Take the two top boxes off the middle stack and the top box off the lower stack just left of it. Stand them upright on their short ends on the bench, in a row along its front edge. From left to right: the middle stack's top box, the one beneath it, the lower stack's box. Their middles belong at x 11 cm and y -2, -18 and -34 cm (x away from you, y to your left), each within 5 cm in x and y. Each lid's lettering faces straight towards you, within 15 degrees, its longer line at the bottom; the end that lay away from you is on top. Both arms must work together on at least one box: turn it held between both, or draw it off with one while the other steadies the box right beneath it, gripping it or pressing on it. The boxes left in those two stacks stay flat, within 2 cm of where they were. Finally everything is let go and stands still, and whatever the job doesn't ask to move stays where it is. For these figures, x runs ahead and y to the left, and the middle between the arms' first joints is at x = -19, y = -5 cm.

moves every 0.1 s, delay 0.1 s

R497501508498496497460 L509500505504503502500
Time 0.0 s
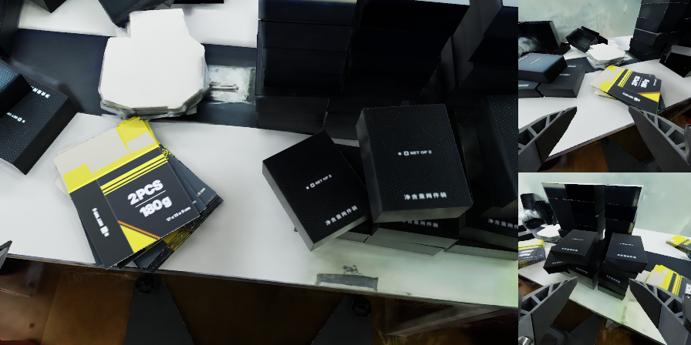C566 R597635276478556580596499527073e578626165 L397667297537556574589501454080e423652192

R494503515497492495460 L517499511507506505500
R488505529494484490460 L534499521513511508500e508498493
R484506539491478487460 L546499529518515511500e509498493
R479506546490474485464 L556502530519517512500
R479506548490474484480 L557500532521518513500
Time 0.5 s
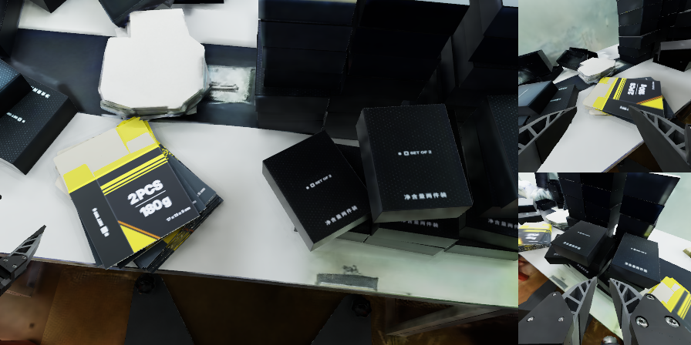C566 R592637290468568566585490552002e593617177 L413667307544544578576528442080e426653192

R479506546490474484500 L559498534522519512500
R479505545490475484500 L558499534521518512500
R480506543490476485500 L558499533521518512500
R481506542491477485500 L559498533521519512500
R482506540491478486500 L559498532521519512500
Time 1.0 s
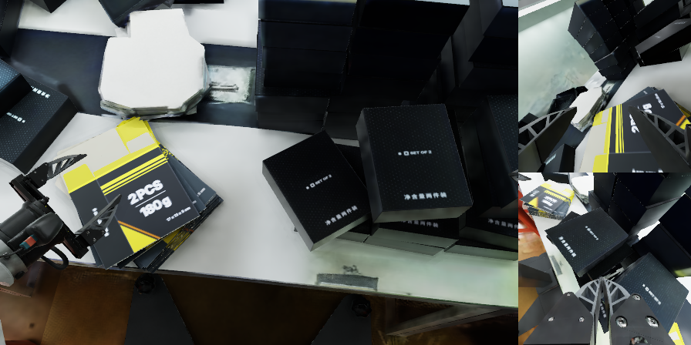C566 R584640312465586538553484583000e609595209 L443666323562525575545567440080e430658201

R482506539491478486500 L560496530522519512500
R483507537492480487500 L562494527521520511500
R483507535492481487500 L562493525520521510500
R487506526494485490500 L562490522519522509500
R489505519496490493500 L563489518518522508500e491502547
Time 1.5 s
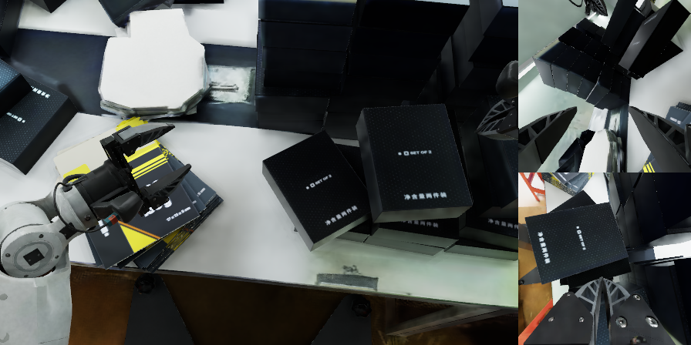C566 R578642329474595516520489597000e606579238 L474664335583513555511591461080e431662220

R495504509497495497500e489488517 L564485512517523506500e488498547
R498503503e494490507 L564486506515524506500
R500497502 L564483502514524505500
R499497502 L564479499512523504500e473481557
L563484496511523505500
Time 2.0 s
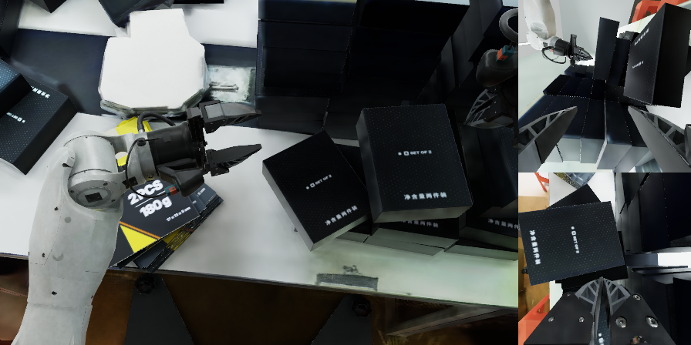C566 R577643331476596512516491598000e602575245 L507655336597508521494599487080e428659245

L562489496511523506500
L556497498507515504500e501475549
L548507501504507503500
L536509499501503501500
Re499494499 L524506499e507494511
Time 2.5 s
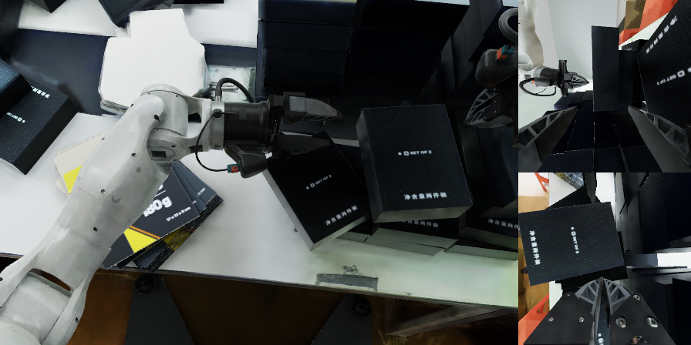C566 R577643331476596512515491598000e602575246 L533654334599512500488599500080e427650265

Re499494499 L510503501e497494508
R500497501 L503504499
hold
hold
hold
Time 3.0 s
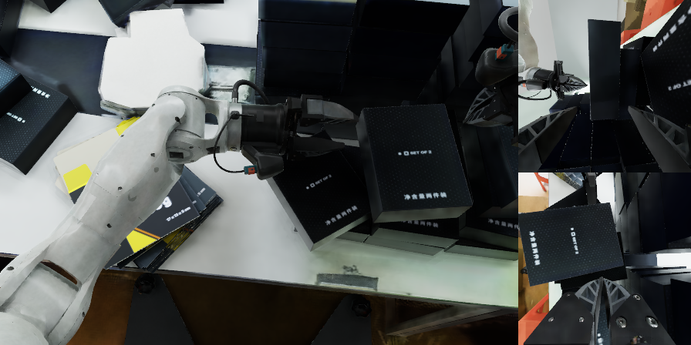C566 R577643331476596512515491598000e601574246 L535655334599512500488599500080e428649267

hold
hold
hold
hold
R500511500 L509500501
R500521500 L518501501
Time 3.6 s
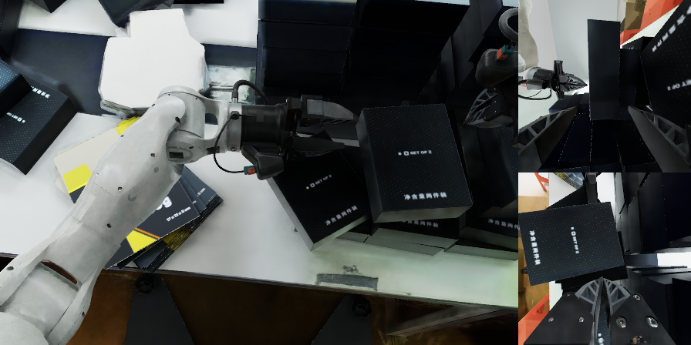C566 R577644332476596513515490598000e602575246 L536656335599513500487599500080e429648268

R500534498 L526499499
R501540497500501500500 L528500499e508491513
R501534496 L526499499e505489514
R501525496 L520502499
R501515498 L511500500
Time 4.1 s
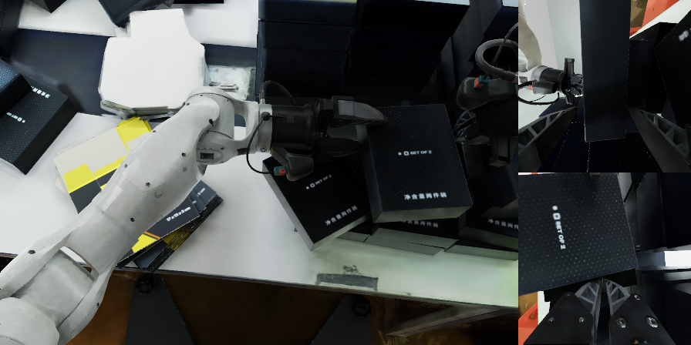C566 R577658332476596514516489598000e602578247 L548656334599512500488599500080e433646272

R501511498 L505499499
R501509499 Le493494506
R501509499 Le491492507
R501506499
R501503499
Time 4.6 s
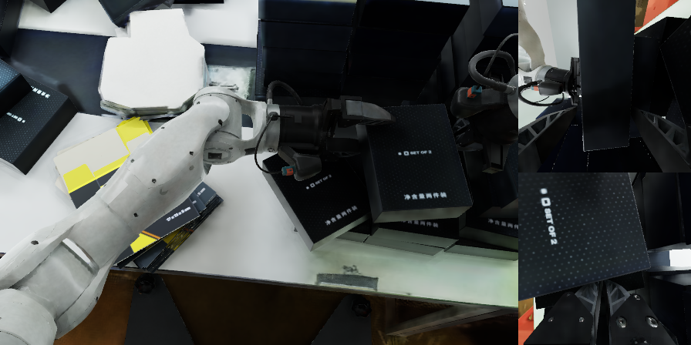C566 R577662331476596514516490598000e602579247 L549656334599513500487599500080e433644274

R501502499
R501502499
R501502499
R501502499
R501502499
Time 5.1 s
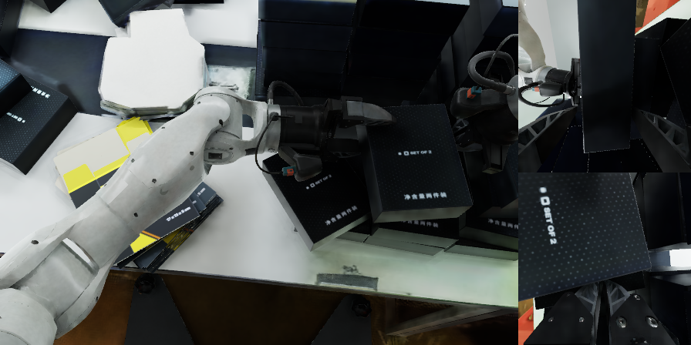C566 R577662331476596514516490598000e602579247 L549656334599512500488599500080e433644274

R501502499
R501502499
R500502499
R500502499
R501502499
R501502499
R501502499 L500500500500500500460
L500500500500500500460
L500500500500500500460
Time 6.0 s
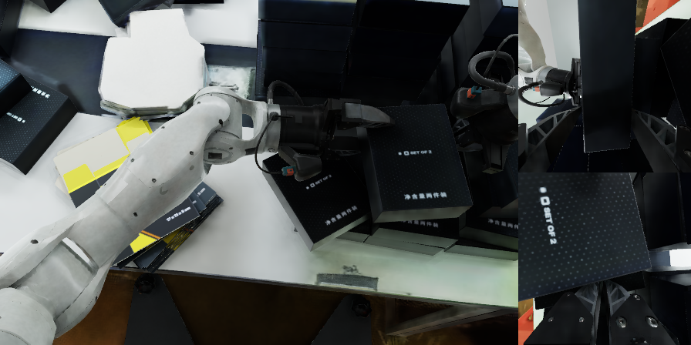C566 R577662331476596514516490598000e602579247 L549656334599512500488599500056e433644274

L500500500500500500460
L500500500500500500460
L500500500500500500460
L491500500
L482500499
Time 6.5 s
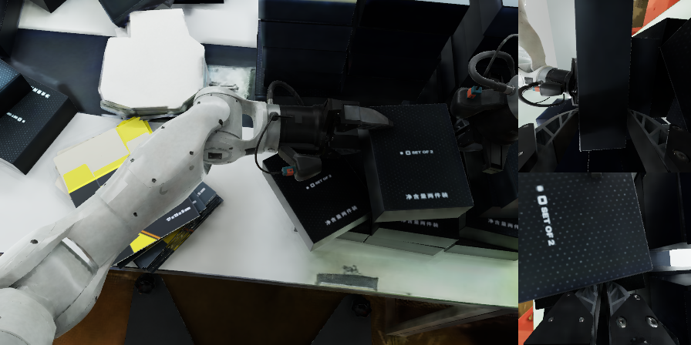C566 R577662331476596514516490598000e602579247 L548655334599512500488599500056e430643274

L469500498e470494497
R501502499 L462500497e464492495
R501502499 L457500496
R501502499 L457498494
R501502499 L453491490
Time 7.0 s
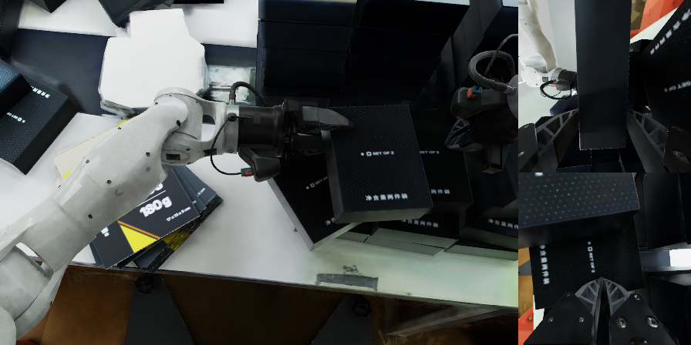C566 R577662331476596514516490598000e602579247 L530655333599512499488599500055e415640271

R501502499 L449484487
R501493499 L455483487e458481484
R500484499 L462483489501500499460e464479487
R500478501 L475488491501500500460
R500478502 L483491493500500500460
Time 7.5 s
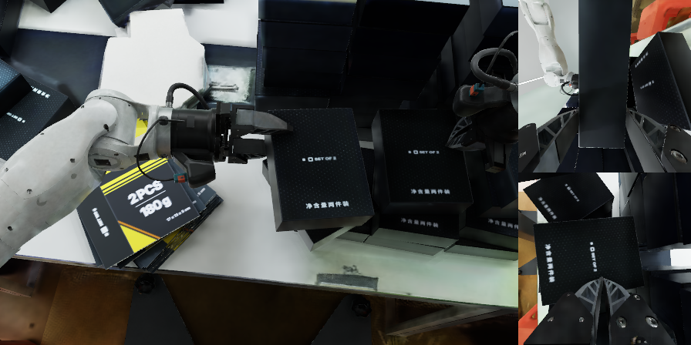C566 R577658331476596513516491598000e602579247 L509648328599513500487599500053e399634265

R501486502 L492495496
R501493501 L497497500
R500497500 L500497500
R500498500 L500497500
R500498501 L500497500
R501498501 L500497501
R500498501 L500498501
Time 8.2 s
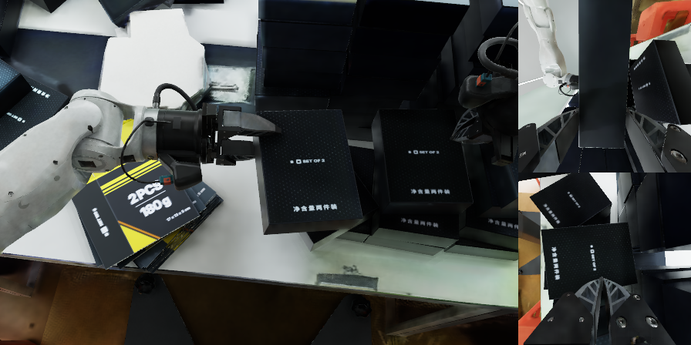C566 R577655331477596513516490598000e602577246 L507647327599513500487599500053e395632263

hold
hold
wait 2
R497492499500500500540 L498499490505501500490
R494484498500500500540 L495498480510502500490
R487471496500499501540 L490497461518503500490
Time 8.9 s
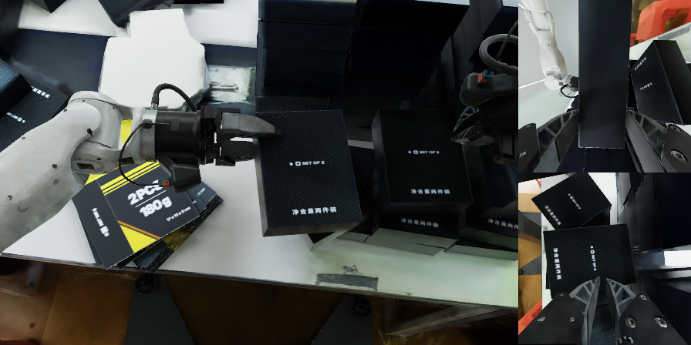C566 R576652331477596513516491598028e602576245 L506646324599512499488599507053e392631259

R482461493500499502540 L487495449524504499490
R477458489501499507537 L486495439527505499490
R475460484501498512523 L485496436528505500490e468470463
R477466479499498516508 L485499442529506500490e473467470
R477469477499498518500 L486502450529506500490
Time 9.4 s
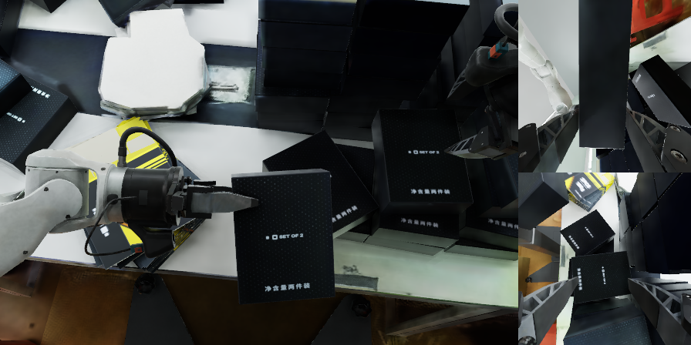C566 R564633324462592511514494599078e604574240 L497643297600509497494583556053e380624245

R477472475499498519500 L486507466529506500490
R477472475499498519500 L487510476529506500490
R479474477499498518500 L488515492530505500490
R480475478499498517500 L488518502530505500490
R486482484499499512500 L489521513530504499490
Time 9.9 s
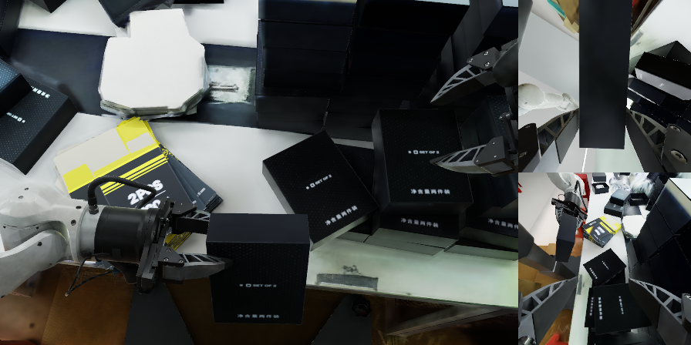C566 R551619312433573508511500599078e608578231 L490649288599509491505535594053e377619240

R491488489500499508500 L490522519530504499490
R495495494500499504500 L491527519526504499490
R498499497e500495497 L493531517522503500490
R499500499e499494498 L496532509512501500490
R499497501 L499528504e511518500
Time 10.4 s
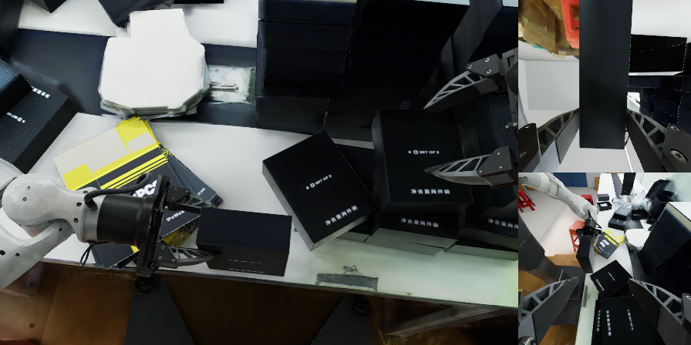C566 R549617309429570507511501599078e609579228 L487662295599510489511499599053e381627243

R499498501 L501521500
L501514501
L500507501
L500503500
L500502499
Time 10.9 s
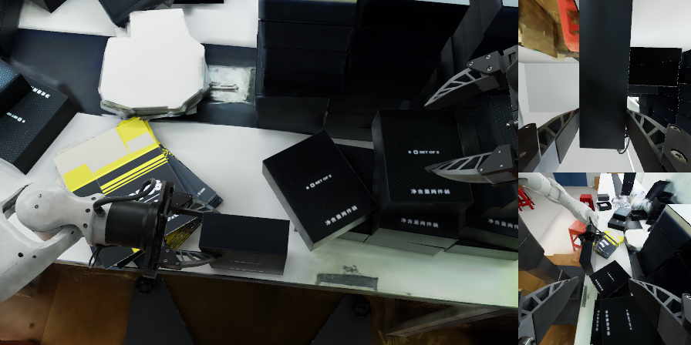C566 R549616310429570507510500599078e609579228 L487668295599510490511499599053e384631243

L500502499
hold
hold
hold
hold
L500500500500500500527
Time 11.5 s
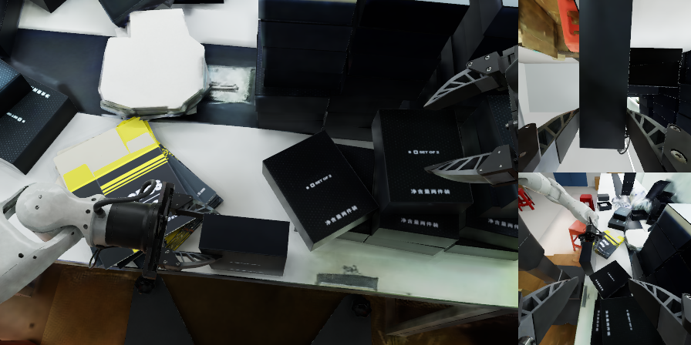C566 R549616310429570507510500599078e609579228 L487668295599510489511499599053e384631243

L500500500500500500527
L500500500499500500523
L500500500499500500505
L491496500
L482492501
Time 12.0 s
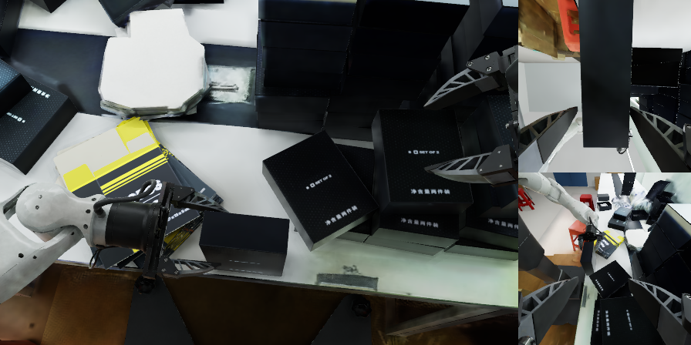C566 R549616310429570507510500599078e609579228 L486667295599510489511500599078e383630242

L468486507498498502500
L459481511495497502500
L473488521486493505500
L491498531477488508500
L499499533475487507500
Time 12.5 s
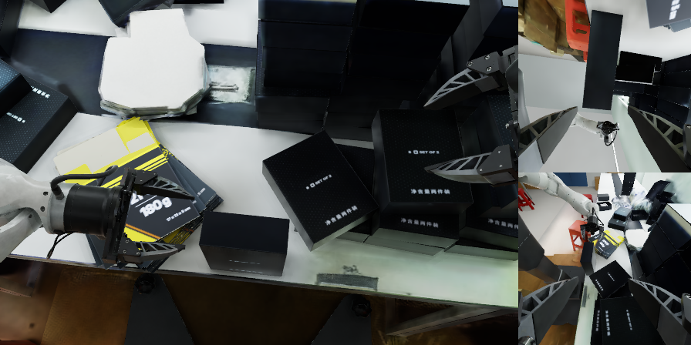C566 R549616310429570507510500599078e609579228 L474662304599516497499521598078e378623242

L499498532475487507500
L500499532474488507500
L502499532474488507500
L505501531474489507500
L507503529474490506500
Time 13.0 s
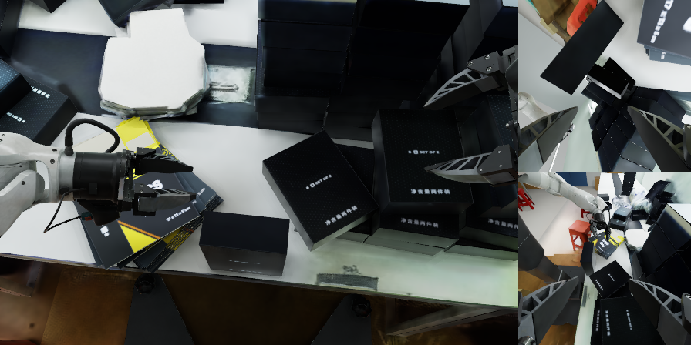C566 R549616310429570507510500599078e609579228 L475663320594532508473562573078e381624247

L512507526474490505500
L516511523473491504500
L526518517472494501500
L533523513472496499500
L539529507471498498500e527500540
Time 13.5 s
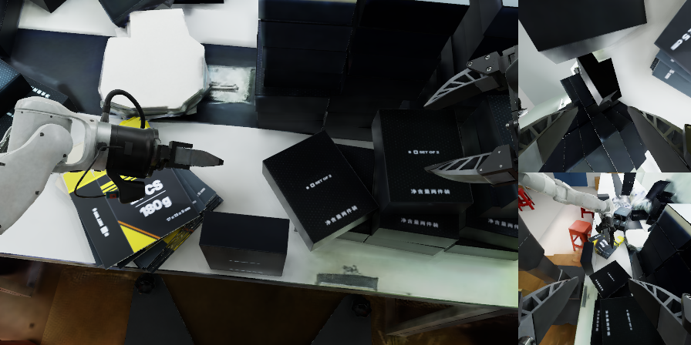C566 R549616310429570507510500599078e609579228 L486672329591542501460587529078e392632258

L540533504472499498500e527490545
L536527502483501497500
L533517500492501494500
L531508499496500491500
L531507497498500491500e520505511
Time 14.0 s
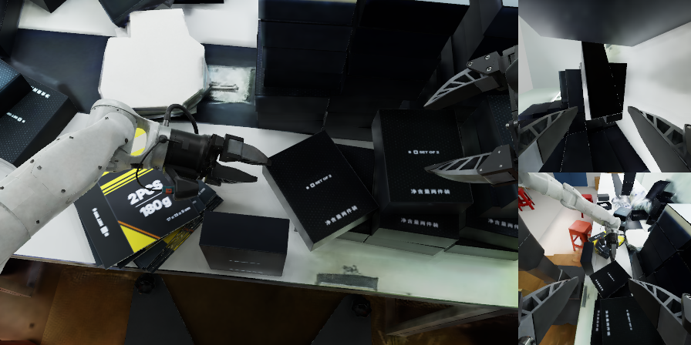C566 R549616310429570507510500599078e609579228 L505681329595531490469595504078e405634271

L525506497499500492500e515500511
L519505497499501495500
L509503500
L503501500
hold
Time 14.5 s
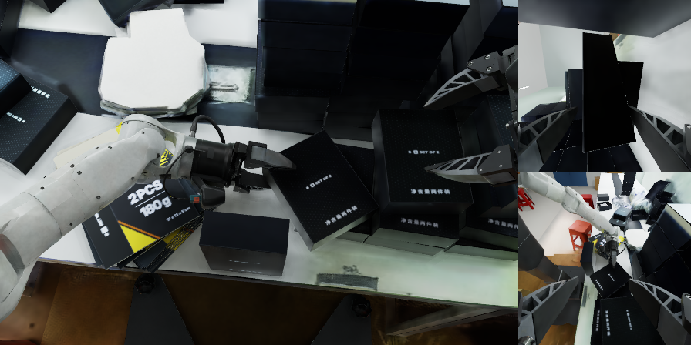C566 R549616310429570507510500599078e609579228 L513683328597523489477597502078e412636274

hold
hold
L499500500500500500460
L499500500500500500460
L499500500500500500460
L500500500500500500460e498496503
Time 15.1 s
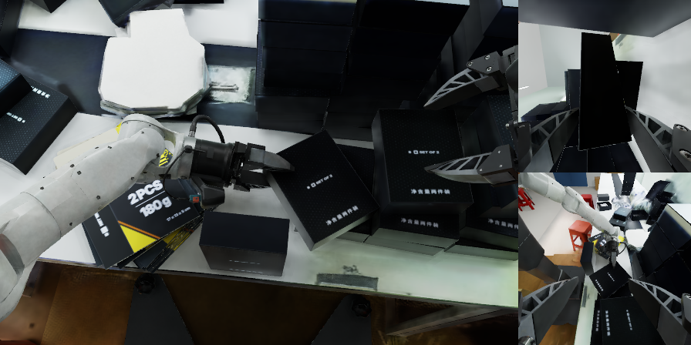C566 R549616310429570507510500599078e609579228 L513683328597523489477597502063e412636274

L500500500500500500460e498496503
L499500500500500500460
L495499502500500495490
L491497504500500490490
L486488507499499486460
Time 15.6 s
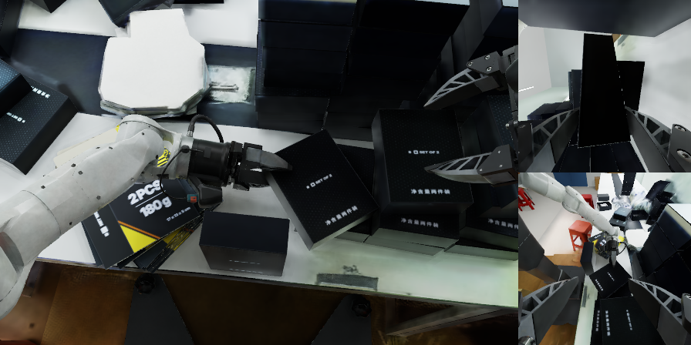C566 R549616310429570507510500599078e609579228 L511682329598515489485599502058e411634275

L483478507498499483460
L487459507500500490460e486484505
L495442506502501498460e470472504
L504431503509506506460
L511435500515511512490
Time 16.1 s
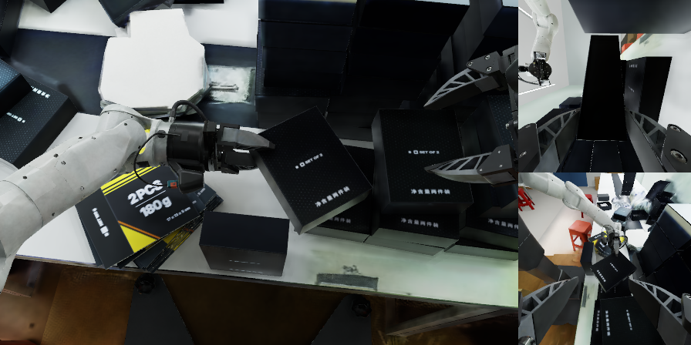C566 R549616310429570507510500599078e609578228 L506663331599508486492600504053e408626278

L515436501520513514490
L516441502522514515490
Re499494499 L517445501522514516490e507426529
Re499494499 L516449500522514518490
R500496501 L514454497524515517490
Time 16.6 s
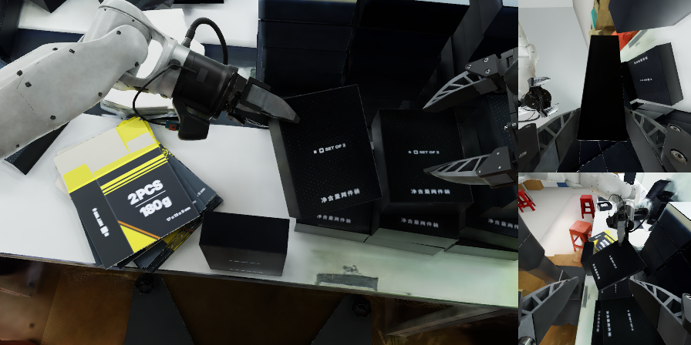C566 R549617310429570507510500599078e608578228 L514638331586543473471585544053e407601287

L512458495525515515490
R500502499 L510466491525515511490
R500502499 L508471489526516509490
L505481484526516505490e501463492
L505485479526517501490e495465488
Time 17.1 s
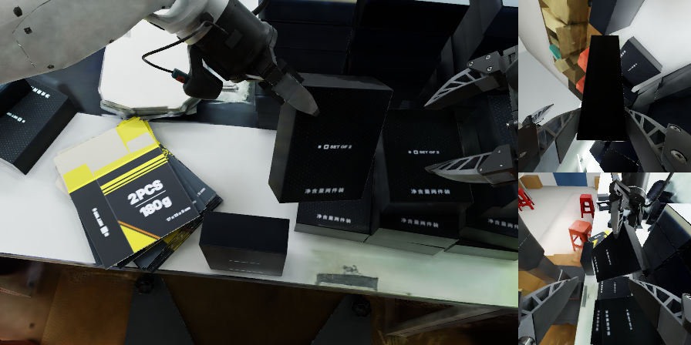C566 R549616310429570508511500599078e608577228 L518623326569569479477548584053e411578289

L498497476526518501490
L497500475525518498490
R492505501 L497502476521516497490
R485509501 L497503478518514498490
R475515500e497493506 L497502484513510499490
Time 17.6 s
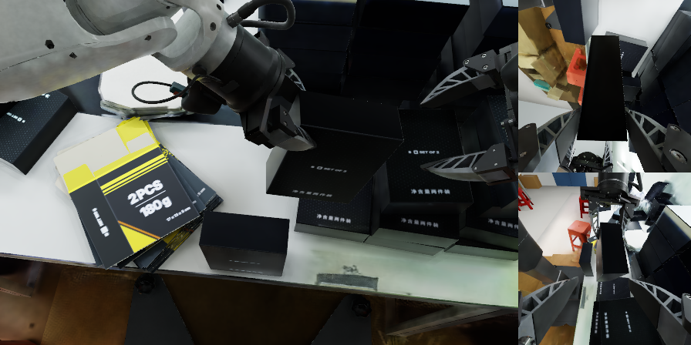C566 R546617311429570508511499599078e608576229 L517623316567574491505507600053e406571284

R470518501e496492509 L498501488508506499490
R468516500 L499500495504503499490
R469517500499500500500 L499500497
R475515499
R482512499
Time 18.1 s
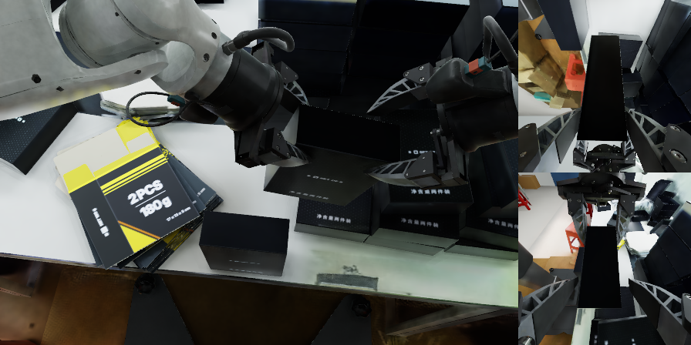C566 R532625312428569509512500599078e606574233 L517624313567574494510499599053e403570282

R491507500
R497503499
hold
hold
hold
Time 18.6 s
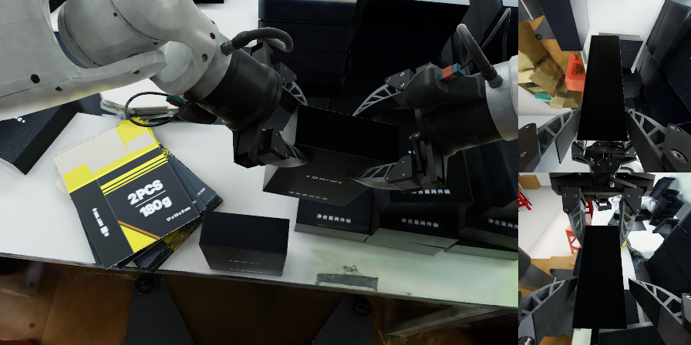C566 R530627312429570508511500599078e606574235 L516624313567574493511499599053e403570282

hold
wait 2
R500500500500500500460
R500500500500500500460
R500500500500500500460
R501500501501500500460
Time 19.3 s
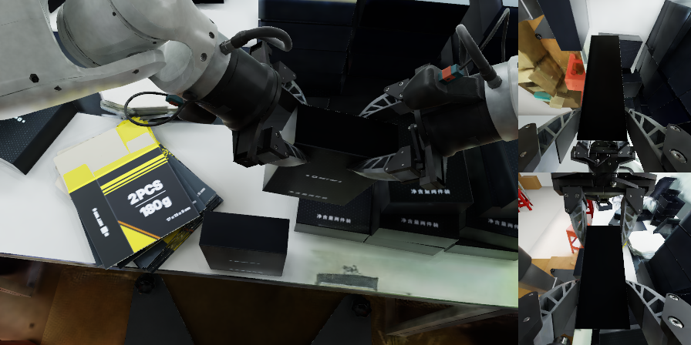C566 R529627312428569507511500599054e606574235 L516624314567574494510499599053e403570282

R501500501501500500460
R500500501500500500460
L501500499500500500527
L500500499500500500527
L500500499500500500523
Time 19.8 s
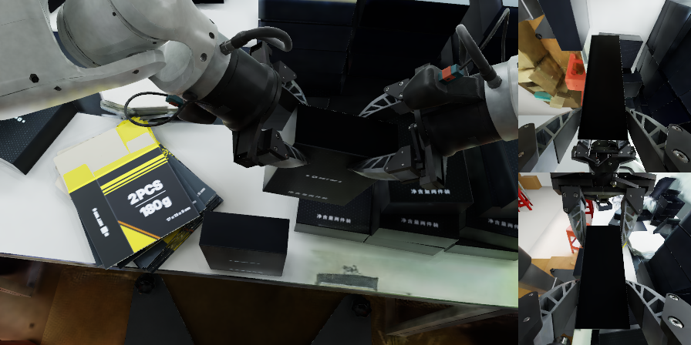C566 R529627312429569508511500599053e606574235 L516624313567574493511500599074e403570282

L500500502500499500505
R509500497 L500500502
R519500496
R528505484500504511490 L492493502
R531509471499508520490 L486485502
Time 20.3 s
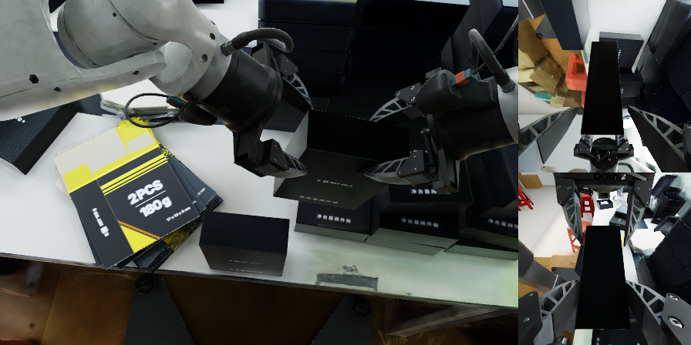C566 R535628309426566508511500599053e607580228 L516623313567574492511500599078e403571282

R536516460497510525490 L493495508492494496500
R536517458498510526490 L503508512484489493500
R541525463498508514490 L511525514478485491500
R545531469498504502490 L517532515476484490500
R547531480500499487490 L519536513475484490500
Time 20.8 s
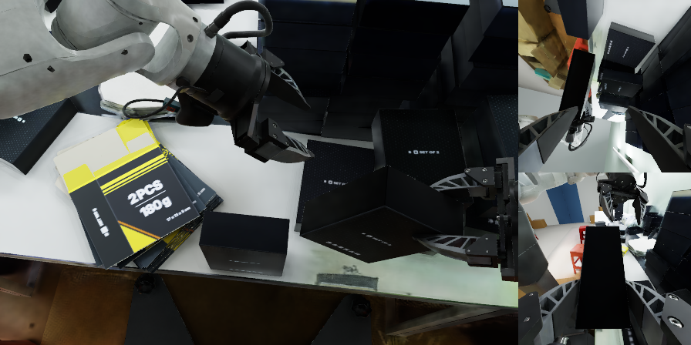C566 R556641288414549515521507598053e610600203 L519628319579560487491532594078e403580284

R547532487500496477490 L520535514475484489500
R542528493500494473490 L520535514475484489500e509542510
R540529495500493472490 L519536514475483490500e510544508
R529533498500494478490 L520535513475483489500
R520537499500495485490 L520536513475484489500
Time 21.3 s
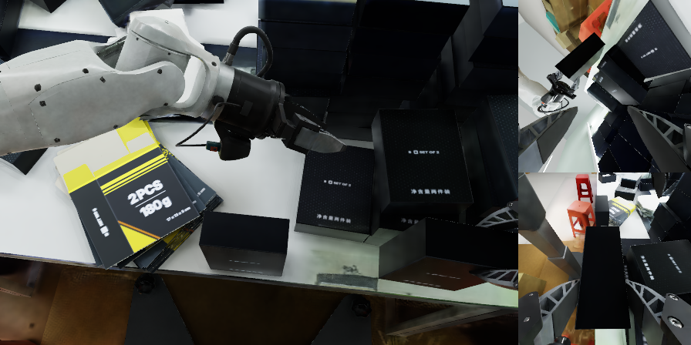C566 R576656285440579509514500599053e610601201 L529643326591540490477569569078e408597288

R509534499499497492490 L520536514475484490500
R502526500 L520536514475484490500
R499518499 L520535513475484489500
R500513499 L519536513475484489500
R500506499e501494503 L519535513476485490500
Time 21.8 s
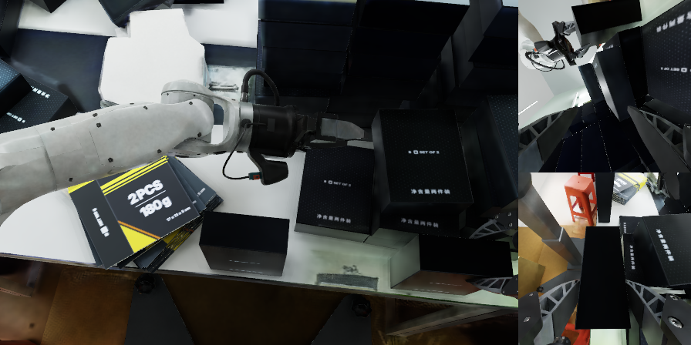C566 R578668285445583507511499599053e610599204 L539658333598521504479595524078e417615288

R499503499 L519534513477485491500e522541490
R498504496 L524525510485490494500e526533493
R498503497 L530516508491494496500
R499501498 L527506507496497498500
R499501498 L521504504
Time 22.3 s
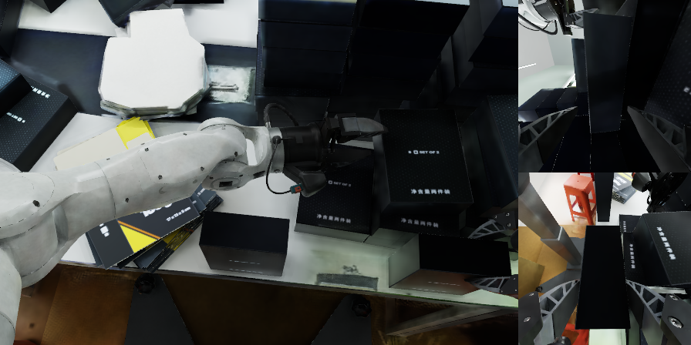C566 R578669286445584507511499599053e610598204 L552669337598514515486599498078e428627286

R499501498 L510502503
R499501498 L504501501
hold
hold
hold
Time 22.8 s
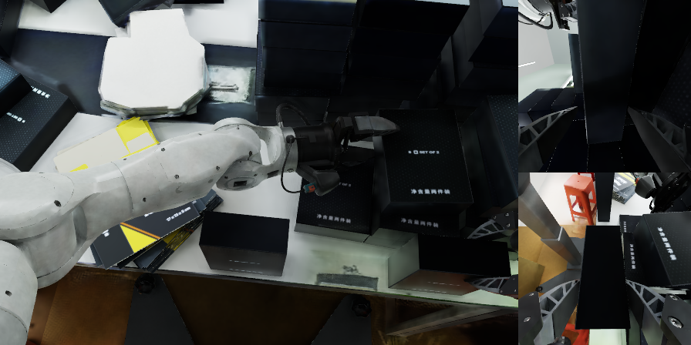C566 R578669286445584507511499599053e610598204 L555669338598514515486599497078e432628286

hold
R500501499500500501527 L500501500500500500460
R500501499500500501527 L500501500500500500460
R501500500500500500523 L500500499500500500460
R501498502500500500506 L500500499500500500460
R499491502 L500500499500501500460
